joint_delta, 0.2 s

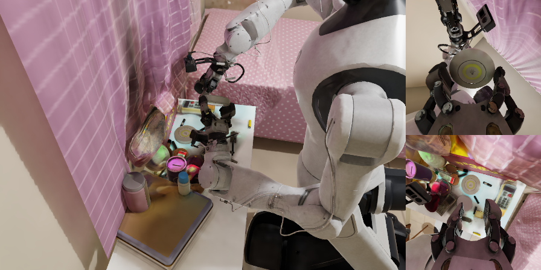R joints 14 -27 -26 -117 11 27 32, 437 -181 172, 46 32 -83, 40 -91 -14, 46. L joints 84 -91 -72 -83 -48 21 -66, 351 -54 262, 25 -84 48, 68 51 53, 94. Camera 174 754 936, 19 -68 -71, -97 -26 -1

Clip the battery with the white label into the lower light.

R383413535573542666382500 L500500500500500500500465
